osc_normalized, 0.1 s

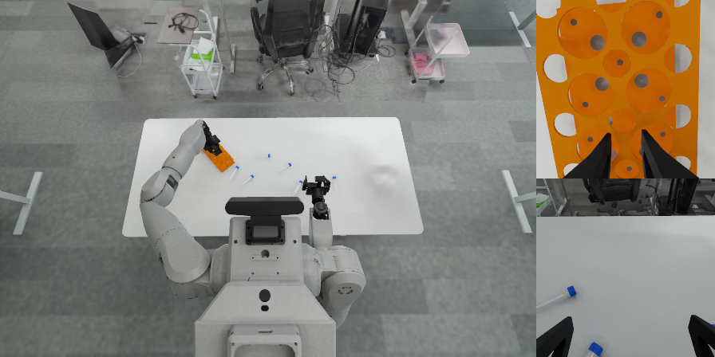R 441 -255 168, 93 -3 -38, -3 -100 0, 89. L 650 303 57, -19 -15 -97, -60 80 0, 23. Camera 24 -8 1321, 34 0 -94, -1 -100 0

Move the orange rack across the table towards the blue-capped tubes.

[0.000, 0.000, 0.000, 0.000, 0.000, 0.000, -0.98, 0.001, 0.001, 0.003, 0.000, -0.002, 0.005, 0.90]
